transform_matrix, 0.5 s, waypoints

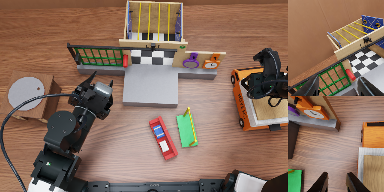R 317 -297 184, 44 27 -86, 15 -96 -22, 22. L 287 139 292, 92 -36 -14, -38 -85 -35, 41. Camera 32 31 893, 33 0 -94, -2 -100 0
right matrix: 0.886 0.151 0.437 0.317 0.034 -0.964 0.265 -0.297 0.462 -0.220 -0.859 0.184; gripper: 0.022
left matrix: -0.006 -0.383 0.924 0.287 -0.378 -0.854 -0.357 0.139 0.926 -0.351 -0.139 0.292; gripper: 0.041

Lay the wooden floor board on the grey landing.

right matrix: 0.882 0.195 0.428 0.304 0.069 -0.954 0.292 -0.361 0.465 -0.228 -0.855 0.182
left matrix: -0.164 -0.491 0.856 0.277 -0.495 -0.709 -0.501 0.095 0.853 -0.506 -0.127 0.278
